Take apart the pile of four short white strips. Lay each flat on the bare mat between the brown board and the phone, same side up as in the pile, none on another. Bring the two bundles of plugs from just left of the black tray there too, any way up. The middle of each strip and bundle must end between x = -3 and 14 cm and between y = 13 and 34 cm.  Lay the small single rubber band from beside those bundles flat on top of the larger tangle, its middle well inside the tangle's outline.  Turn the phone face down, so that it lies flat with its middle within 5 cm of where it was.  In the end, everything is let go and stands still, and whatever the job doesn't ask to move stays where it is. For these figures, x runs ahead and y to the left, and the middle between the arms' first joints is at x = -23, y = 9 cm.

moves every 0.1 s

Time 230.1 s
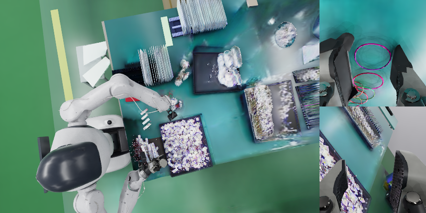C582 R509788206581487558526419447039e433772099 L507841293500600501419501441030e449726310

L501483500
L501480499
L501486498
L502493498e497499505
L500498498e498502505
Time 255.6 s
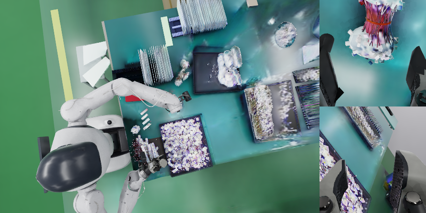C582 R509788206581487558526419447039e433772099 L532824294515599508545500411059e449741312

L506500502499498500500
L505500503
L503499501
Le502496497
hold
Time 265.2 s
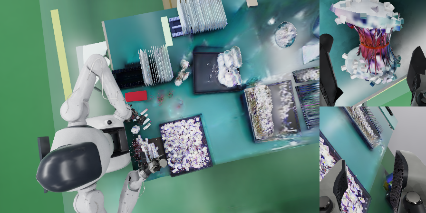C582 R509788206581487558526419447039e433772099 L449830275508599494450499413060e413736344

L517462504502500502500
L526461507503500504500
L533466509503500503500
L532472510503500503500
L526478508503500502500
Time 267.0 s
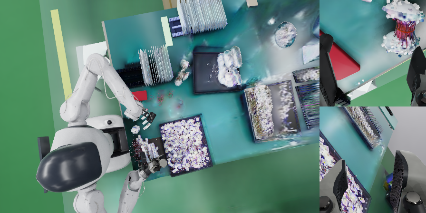C582 R509788206581487558526419447039e433772099 L464811280499600500450500413060e419728341

hold
hold
hold
hold
hold
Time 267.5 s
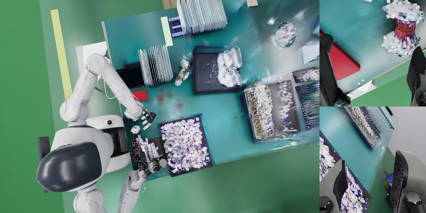C582 R509788206581487558526419447039e433772099 L464811280499600500450500413060e419728341

hold
hold
hold
hold
hold
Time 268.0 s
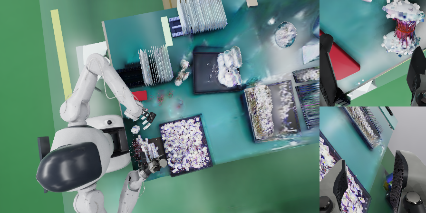C582 R509788206581487558526419447039e433772099 L464811280499600500450500413060e419728341

done
